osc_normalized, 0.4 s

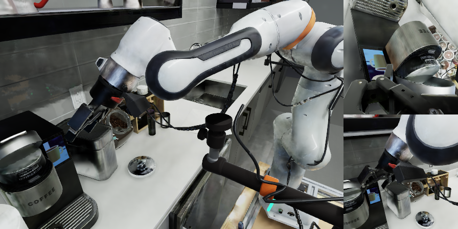R 452 536 544, 33 57 -75, -53 77 36, 88. Camera -2 724 851, 53 -69 -50, -79 -61 0

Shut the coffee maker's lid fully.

[-0.001, 0.001, -0.006, 0.000, 0.000, 0.000, -0.99]
